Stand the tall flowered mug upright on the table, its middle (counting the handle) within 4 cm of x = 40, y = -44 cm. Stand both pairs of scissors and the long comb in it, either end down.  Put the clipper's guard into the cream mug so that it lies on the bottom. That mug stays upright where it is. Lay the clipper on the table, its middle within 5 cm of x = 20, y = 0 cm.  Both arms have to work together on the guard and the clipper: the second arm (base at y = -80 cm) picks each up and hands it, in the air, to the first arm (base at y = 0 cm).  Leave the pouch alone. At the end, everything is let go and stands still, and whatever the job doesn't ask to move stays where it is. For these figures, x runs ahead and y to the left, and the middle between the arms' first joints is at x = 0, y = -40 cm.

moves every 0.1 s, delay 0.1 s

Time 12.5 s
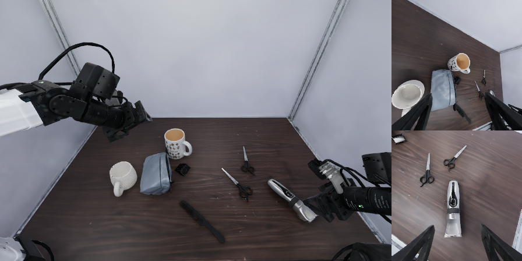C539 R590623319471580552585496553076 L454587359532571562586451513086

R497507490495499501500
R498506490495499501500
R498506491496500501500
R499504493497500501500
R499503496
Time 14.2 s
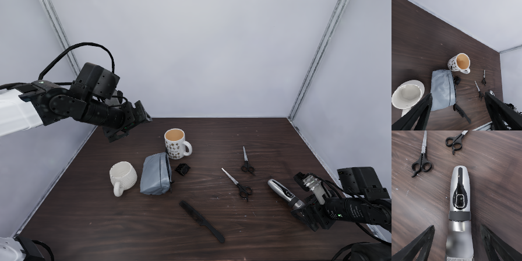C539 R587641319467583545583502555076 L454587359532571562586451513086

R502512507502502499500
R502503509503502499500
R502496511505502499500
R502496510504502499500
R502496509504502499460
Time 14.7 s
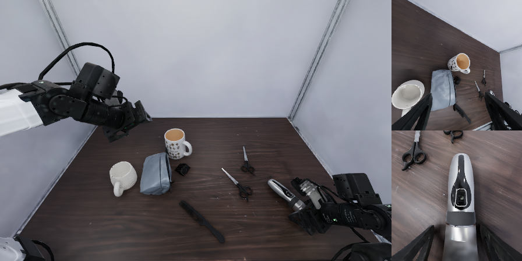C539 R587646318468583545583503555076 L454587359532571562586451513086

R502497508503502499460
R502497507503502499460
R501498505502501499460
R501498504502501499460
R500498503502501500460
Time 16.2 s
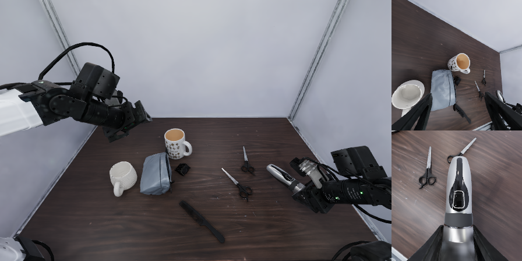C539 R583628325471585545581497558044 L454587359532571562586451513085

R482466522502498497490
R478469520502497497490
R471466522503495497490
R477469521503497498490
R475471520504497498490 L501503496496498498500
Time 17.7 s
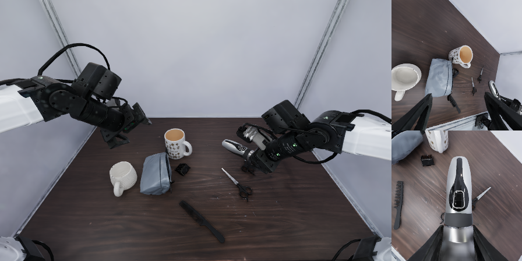C539 R547611344471587541566487574044 L455589354534578552578446532085

R466479509505498500490 L505516485483494497500
R467481507505498500490 L505517483482494497495
R466482505505499500490 L504517482482493497495
R459481504506498500490 L505517481480492497500
R467482503505498500490 L505515484483494498500
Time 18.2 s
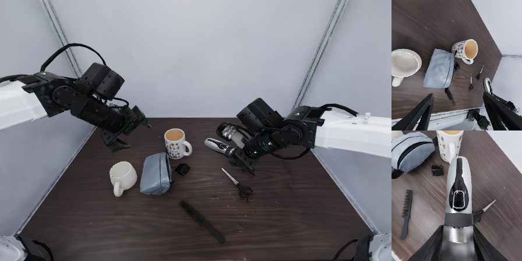C539 R532609345470586541561484578044 L456591350535583543572447545081

R469483501505498500490 L504515483482493498500
R468483501505499501490 L504516482482493498500
R460483499506498501490 L505516480480492498500
R467485498505498501490 L504515483483493499500
R468486497505499501490 L504515481482493499500
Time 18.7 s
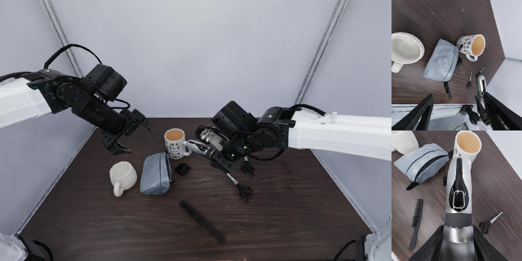C539 R516610343468585542556481581044 L456593347535587535565451558081

R468485497506499501490 L504516480481493500500
R461484495507499501490 L505516478480492499500
R468484495506499501490 L504515481482493500500
R469486493505499502490 L504514479482493500500
R471487493505500502490 L504513479481493501500
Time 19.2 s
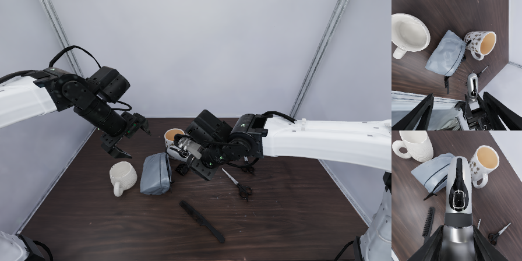C539 R502611338466584542551479584044 L457594344535590526558457570081

R468486493506500502490 L504512478481493501500
R470487491505499502490 L504513479482493501500
R476487492505499502490 L503512481484495501495
R483485495504500502490 L503511483487496502495
R485483498505500502490 L504510486488497502500
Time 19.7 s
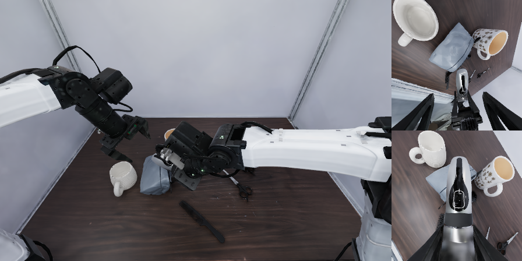C539 R491613332464583542547477585044 L458595341535592519551465578078

R486483499505500502490 L503510487489498502500
R489484499504500502490 L503509488490498502500
R491484500504501502490 L503509488490499502500
R491484501504501502490 L503509488491499502500
R491483501504501502490 L503508489492499502500
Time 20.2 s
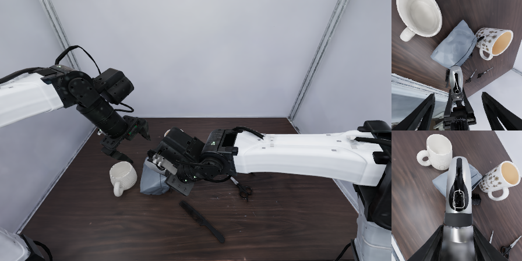C539 R486614330463583542545476586044 L458596340535593515549469581076

R491483500504500502490 L501506491494499502500
R493483501503501502490 L500503494495499501500
R496483503503501502490 L500503496496500501500
R497482505503502502490 L500503497497500501500
R499482505503502502490 L500503497
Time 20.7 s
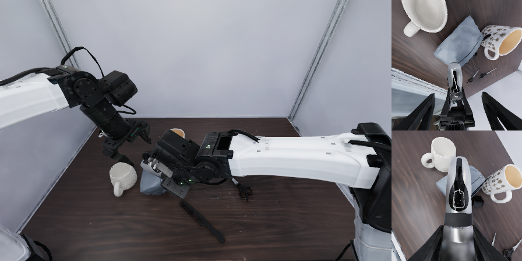C539 R484614328462583542544476587044 L459597338534594510549473583076

R499482505503502502490 L499502498
R500483505503502502490
R500485505503501501490
R501489503
R502493502
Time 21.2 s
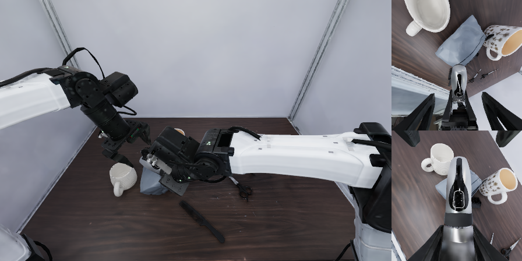C539 R483611329462581544545475586044 L459597337533594509549475584076

R502496501
hold
hold
hold
R500498500
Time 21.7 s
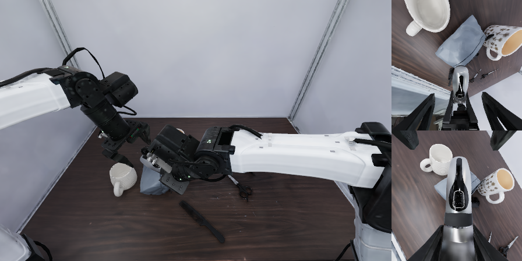C539 R484611329463581545545474585044 L459597337533594509549475584076

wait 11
L506508504501500498500
L512515508503499497500
L512515508503499497500
L512517507502499498500
L510516507
L509518506
L507518504
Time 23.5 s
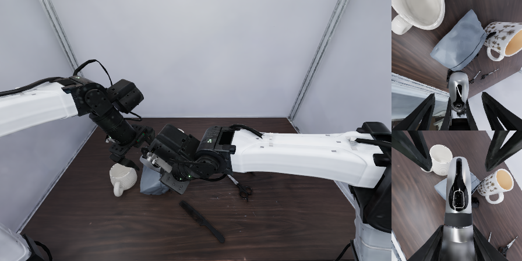C539 R484610329462581545545474585044 L462603338534593510549473583076

L506511504
L504509503501499500500
L502508502500499500500
L501511501
L500513500498499501500
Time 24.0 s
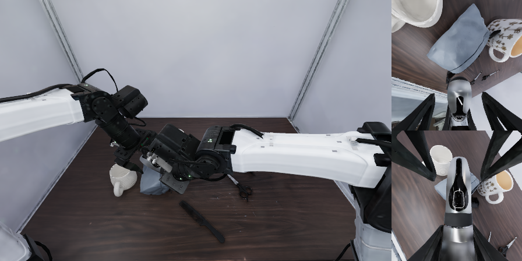C539 R484610329462581545545474585044 L464607339535593510549473583076

L500513499
L501510499
L501507499
L501503500
L501502501
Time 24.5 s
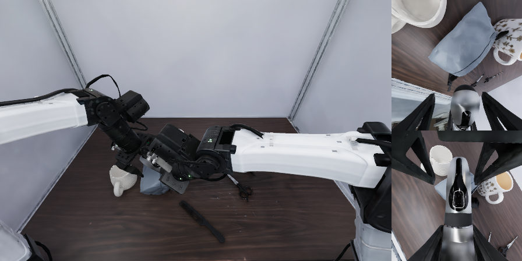C539 R483610329462581545545474585044 L464610338534594508549475583076

L500502501
L500502501
hold
L500501500500499501460
L500500500500499501460
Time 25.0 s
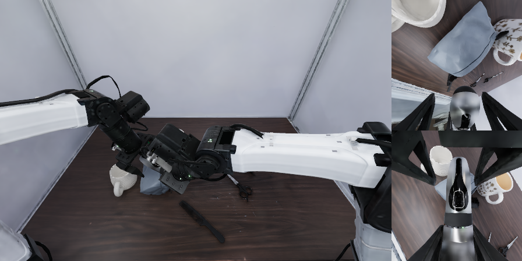C539 R483610329462581545545474585044 L464611338534594508549475584069

L500500500500500501460
L499501498499500501461
L499501498499500501462
L499501498499500501462
L499501498
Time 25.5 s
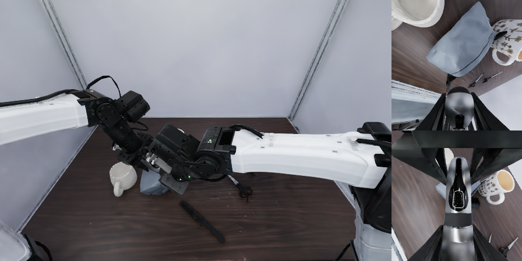C539 R483610329462581544544474586044 L464610339534594509548474584038

L499501498
L499500498
L499500498
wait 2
R500500501500501500525
R500500501500501500525
R500500501500501500524
L501497504
R501502498 L502495507503500498490
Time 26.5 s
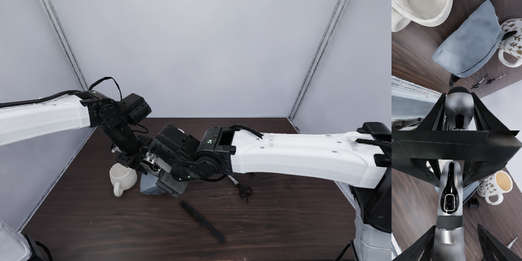C539 R483610329461580545545474585067 L463612337531595506549479584038

R501502498 L502495507503500498490
R501502498 L502495507503500498490
R509492491 L502495506503500498490
R518482483498500497500 L503495505503500498490
R519481483498500497500 L503496505503500498490
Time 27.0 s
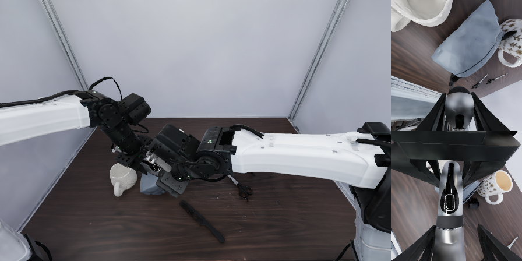C539 R483609329461580545546474585067 L464612337532595506549478584038

R517483487496499498500 L488500499502507500490
R512489494494499500500 L473505494500514501490
R508497498493499499500 L468507491499516502490
R501507508492499501500 L460511485497518503490
R496512521492499504500 L458512479496521503490
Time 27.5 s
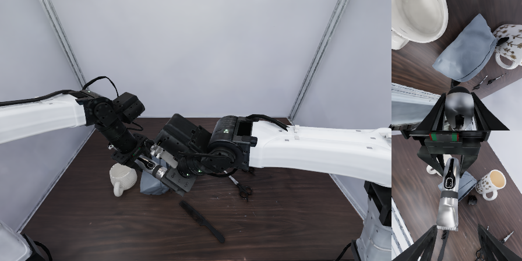C539 R487602326460581543546477586067 L458613340531595507555476580038

R491518532493499506500 L455513477494522503490
R488519528494498506500 L462511478494519503490
R487529527494497504500 L462511478494520503490
R489538526493496502500 L462512477493521503490
R492543532493496502500 L455513476492522503490
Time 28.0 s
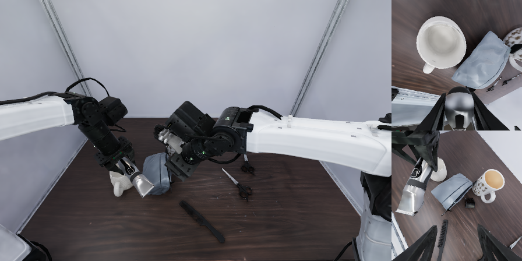C539 R487604337455580540551487585067 L443616339527596500570480568038

R494538527494497501500 L463510478493518502490
R497539526494497501506 L464512476492519503490
R499541524494496501506 L463513476492520504490
R501545528493496502500 L456515476491521505490
R502544526494496500500 L460515477491517505490
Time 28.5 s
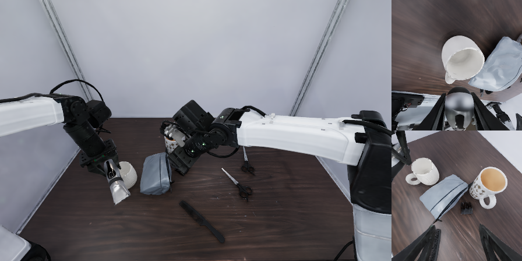C539 R488611348453580537554494584073 L429619338524597495582483554038

R506544525494497499500 L459517477490518506490
R508543521494498498500 L459519476489519506490
R511544521494498498500 L453521477488520507490
R510541518494498498500 L460519477488517506490
R507536510495497497500 L462520475487517506490
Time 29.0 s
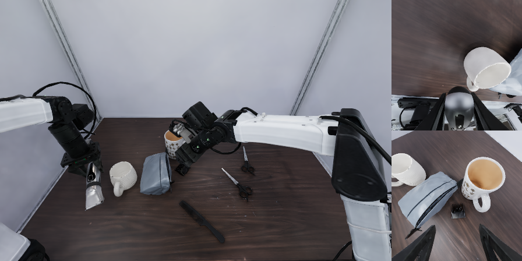C539 R492620359453581535558498582073 L413623339516598491591489540038

R501528501496496498500 L462521473486516506490
R497523495497495498500 L460522473485515506490
R497522495497495498500 L468529477487510505490
R497523495497495498500 L480533481490508503490
R498522495497495498500 L491533483492505501490
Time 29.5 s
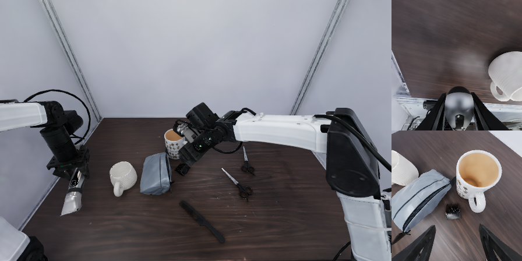C539 R494623362454582535559499581073 L400629337508598484596497529038

R498521495497496498500 L495530484493504500490
R499516496498497498500 L497526484493502500490
R499507498 L498524482492502500490
L499518481492501500490
R499497501 L499516480492501500490
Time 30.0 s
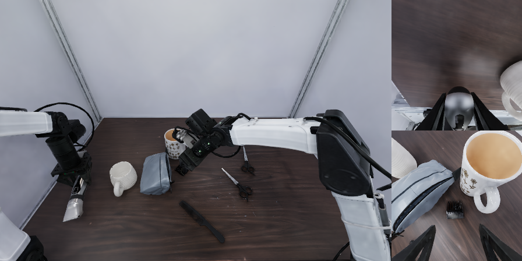C539 R493629361454584530555500583073 L399638337507598484596497526038

R500497501 L499515480492501500490
R500498500 L499515479491501500490
R500498500 L499516477490501500490
R500498500 L499516476489501500490
R501498501 L499514475489501500490
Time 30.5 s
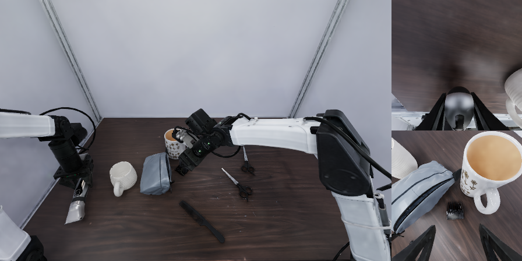C539 R493629361454583530555500583073 L399641337507598484596497526038

R501498501 L499511476490501500490
R500498500 L499509477490501500490
L499507478491501500490
L499506478491501500490
R501498501 L499506477491501500490
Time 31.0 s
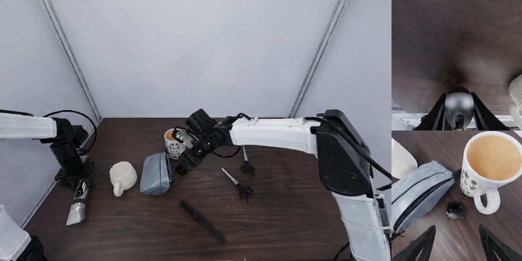C539 R493629361454583530555500583073 L399643337507598483596497526038

R501498501 L499506477490501500490
R501498501 L499505479491501499490
L500502485493501499490
L500500489495501499490
L501499493
